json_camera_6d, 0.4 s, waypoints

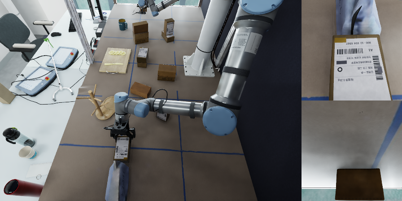R -94 -1193 1961, 3 -41 91, -100 -4 1, 88. L -169 258 959, -4 89 45, -100 -5 1, 85. Camera 1003, 1 -57 -82
{"right": {"position": [-0.094, -1.193, 1.961], "rotation": [-0.035, 0.912, 0.410, -0.999, -0.044, 0.013], "gripper": 0.088}, "left": {"position": [-0.169, 0.258, 0.959], "rotation": [-0.031, 0.447, -0.894, -0.999, -0.045, 0.012], "gripper": 0.085}}

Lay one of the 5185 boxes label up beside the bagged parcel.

{"right": {"position": [-0.094, -1.193, 1.961], "rotation": [-0.035, 0.912, 0.410, -0.999, -0.044, 0.013], "gripper": 0.088}, "left": {"position": [-0.169, 0.264, 0.970], "rotation": [-0.033, 0.444, -0.895, -0.999, -0.046, 0.014], "gripper": 0.045}}
